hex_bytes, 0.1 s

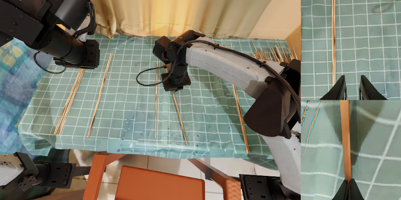R 83 512 291, 0 100 -1, 99 0 16, 3. L -185 316 285, 3 89 46, 100 1 -9, 17. Camera 542, -3 90 43, 100 3 0

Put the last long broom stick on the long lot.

8017FB7F1800800800FFF800800800800800800D1E
